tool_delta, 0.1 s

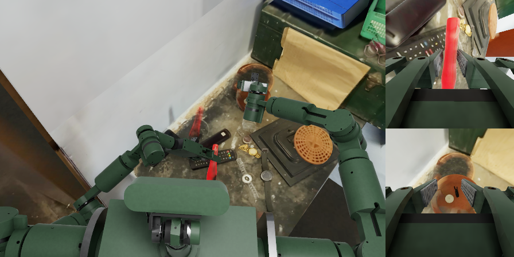R 252 1041 873, 11 75 66, 99 0 -17, 53. L 81 1080 538, 66 74 10, 74 -63 -25, 30. Camera 1145, 0 85 53, 100 0 0

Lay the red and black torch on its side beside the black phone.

R500500500500500500502 L484485491515488482495
